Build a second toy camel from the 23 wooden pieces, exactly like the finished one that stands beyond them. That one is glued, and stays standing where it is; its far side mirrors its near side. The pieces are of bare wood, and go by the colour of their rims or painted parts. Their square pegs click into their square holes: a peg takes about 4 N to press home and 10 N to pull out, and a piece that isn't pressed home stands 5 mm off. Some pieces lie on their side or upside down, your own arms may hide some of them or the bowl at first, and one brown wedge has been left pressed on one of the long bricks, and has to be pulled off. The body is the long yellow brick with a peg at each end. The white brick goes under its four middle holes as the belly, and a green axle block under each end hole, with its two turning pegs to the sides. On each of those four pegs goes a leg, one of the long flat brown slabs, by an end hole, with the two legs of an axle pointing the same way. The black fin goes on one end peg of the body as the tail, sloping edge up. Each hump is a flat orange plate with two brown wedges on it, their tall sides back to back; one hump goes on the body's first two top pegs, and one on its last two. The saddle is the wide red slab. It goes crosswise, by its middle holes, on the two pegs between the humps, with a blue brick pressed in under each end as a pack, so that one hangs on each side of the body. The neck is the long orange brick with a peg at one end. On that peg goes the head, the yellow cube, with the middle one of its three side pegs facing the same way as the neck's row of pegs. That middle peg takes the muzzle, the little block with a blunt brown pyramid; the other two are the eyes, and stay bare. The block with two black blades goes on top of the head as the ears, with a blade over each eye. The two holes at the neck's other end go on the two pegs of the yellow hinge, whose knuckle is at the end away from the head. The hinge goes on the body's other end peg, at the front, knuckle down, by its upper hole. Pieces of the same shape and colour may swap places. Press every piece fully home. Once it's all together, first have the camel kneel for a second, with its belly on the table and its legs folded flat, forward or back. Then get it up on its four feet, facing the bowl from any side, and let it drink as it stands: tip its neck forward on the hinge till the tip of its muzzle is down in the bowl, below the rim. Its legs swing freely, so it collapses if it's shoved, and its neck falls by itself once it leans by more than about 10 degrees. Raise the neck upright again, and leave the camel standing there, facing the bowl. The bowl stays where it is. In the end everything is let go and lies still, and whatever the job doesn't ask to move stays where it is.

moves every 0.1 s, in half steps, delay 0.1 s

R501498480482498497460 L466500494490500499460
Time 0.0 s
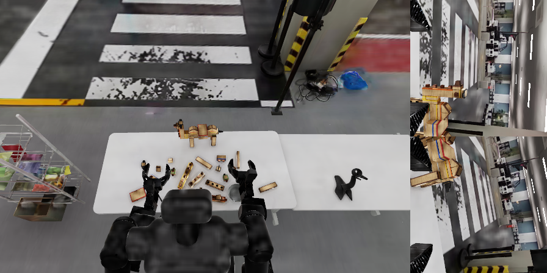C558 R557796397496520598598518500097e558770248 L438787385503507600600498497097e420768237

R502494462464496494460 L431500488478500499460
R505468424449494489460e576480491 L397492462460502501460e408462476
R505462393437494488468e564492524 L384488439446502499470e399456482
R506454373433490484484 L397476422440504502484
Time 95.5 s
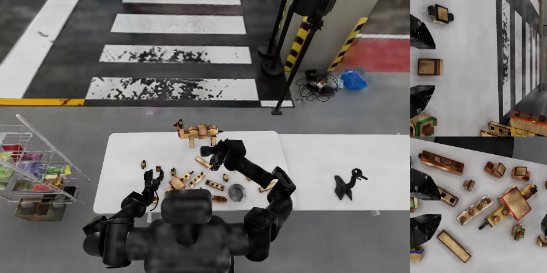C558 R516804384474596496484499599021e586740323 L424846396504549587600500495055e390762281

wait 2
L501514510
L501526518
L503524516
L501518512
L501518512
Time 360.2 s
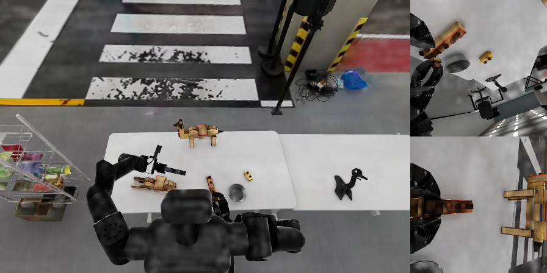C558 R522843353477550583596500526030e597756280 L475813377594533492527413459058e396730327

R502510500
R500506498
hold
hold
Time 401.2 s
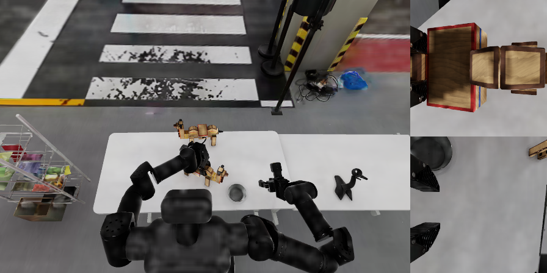C558 R595813365491587549598499518047e617725261 L508821383523597488547501588031e436742331

L517494509502504500490
L518494507
L518494507
L514492505
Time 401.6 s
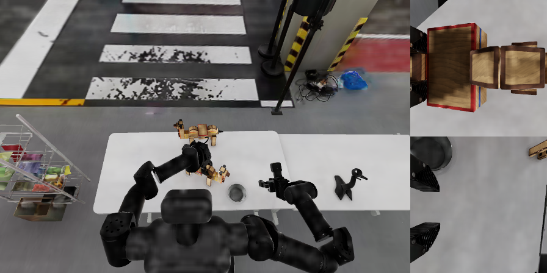C558 R595813365491587549598499518047e617725261 L511822384522597488548500588031e439741332

L508492503
L504492504
L504492504
L504492504
L504492504
L504494502
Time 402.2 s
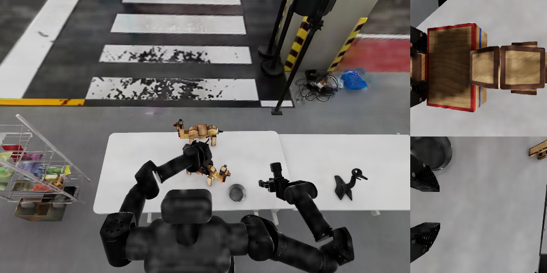C558 R595813365491587549598499518047e617725261 L512821384522597488548500588031e440741332

L504496502
L504496500
hold
hold
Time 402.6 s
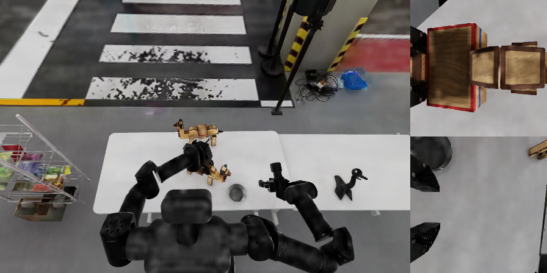C558 R595813365491587549598499518047e617725261 L512821384522597488549500587031e441740332

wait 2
L498506502
L498510502
L496512502500502500490
L498510500
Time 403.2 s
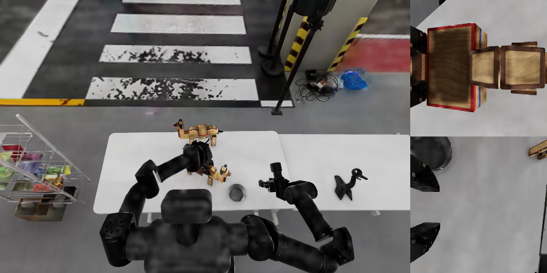C558 R595813365491587549598499518047e617725261 L512822384523597488549500587031e441740332

L498508500
L498506500
L498504502
L498504502
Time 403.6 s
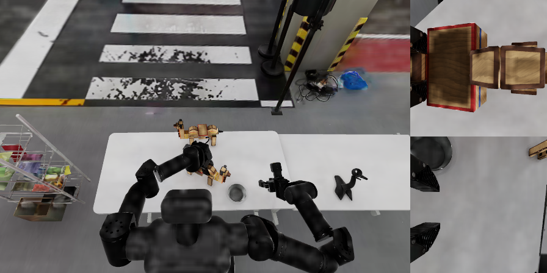C558 R595813365491587549598499518047e617725261 L512823384523597488549500587031e441739333

L498504500
hold
hold
hold
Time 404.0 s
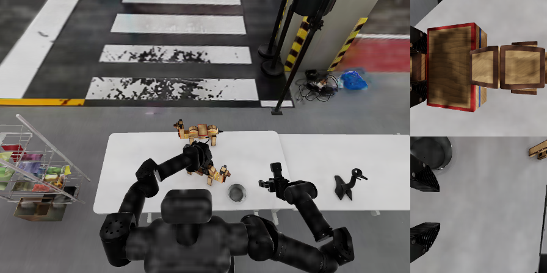C558 R595813365491587549598499518047e617725261 L512823385523597488549499587031e441739333

R478486501500486500535
R454470503500472500535
R426446509500462500527
R406434510500458500511
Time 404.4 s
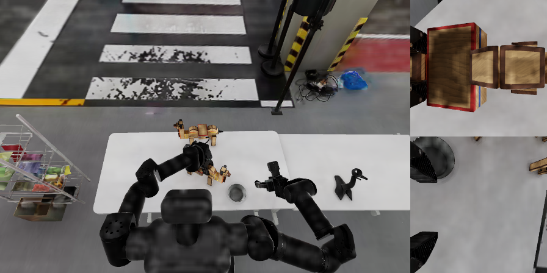C558 R589810365485587547595500531076e618722264 L512823385523597488549499587031e441739333

R397428513502458498500
R397428513502460498500
R395428515502462500500
R395432515502462500500
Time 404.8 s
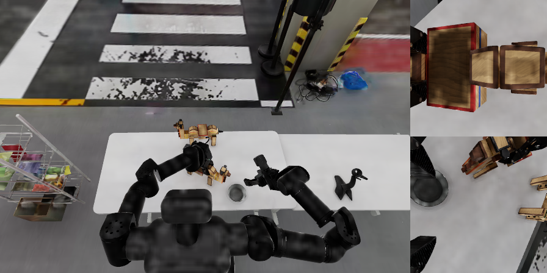C558 R568796367472587541582500557082e620712275 L512823385523597488549499587031e441739333

R393440515502460498500
R391446515500458498500
R393470517500456498500
R397496521500454498500
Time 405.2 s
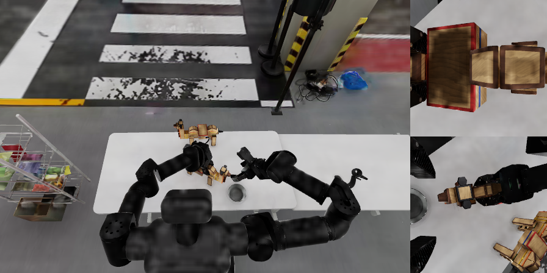C558 R545784370460586531563500578082e619694293 L512823384523597488549499587031e441739333

R437522514500474498500
R473532512500492498500
R496524504e487494521
R500506504
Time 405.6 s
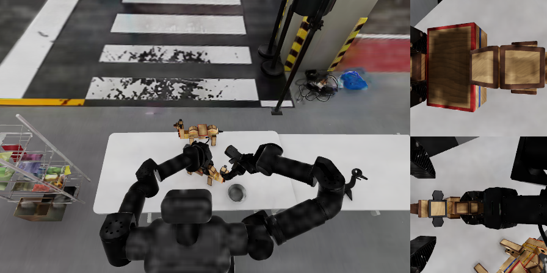C558 R533787372456587524549500587082e611684308 L512823385523597488549499587031e441739333

R504500504
R502498506
R502498506
R502498506
hold
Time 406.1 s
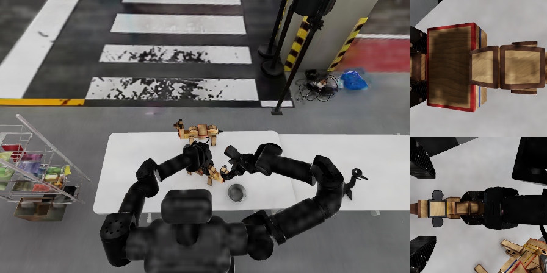C558 R533788372457587524549500587082e611684309 L512823385523597488549499587031e441739333

hold
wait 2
R492514505500500500491
R488526507500500500491
R492526501498500500493
